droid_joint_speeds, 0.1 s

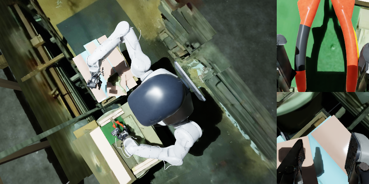R joints 22 16 -33 -108 -27 -40 20, 359 -380 207, 50 55 -67, 74 -67 0, 53. L joints 57 -60 -41 -93 53 -36 -42, 386 15 91, 14 -69 -71, -98 -21 1, 83. Camera 175 -4 1297, -9 -14 -99, -84 55 0

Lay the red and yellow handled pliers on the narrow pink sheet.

[-0.01, -0.22, -0.10, -0.14, -0.16, -0.02, -0.14, 0.55, -0.27, -0.13, 0.10, 0.17, -0.22, -0.45, -0.10, 0.65]
